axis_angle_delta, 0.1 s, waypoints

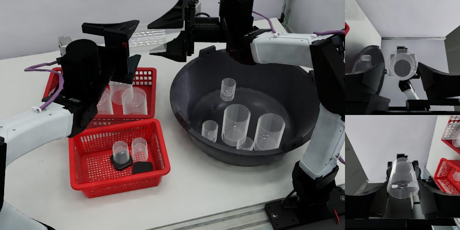R 336 -22 311, 31 95 -2, -2 -1 -100, 66. L 338 26 308, 87 -49 -1, 0 -1 100, 90. Camera -434 140 885, 67 -18 -72, -26 -97 0

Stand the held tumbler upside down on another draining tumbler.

right position: 0.0 0.0 0.0; rotation: 0.41 -0.37 -0.83 0.2; gripper: 2.4
left position: 1.3 -1.0 -0.2; rotation: 0.12 0.42 -0.90 1.6; gripper: 5.0
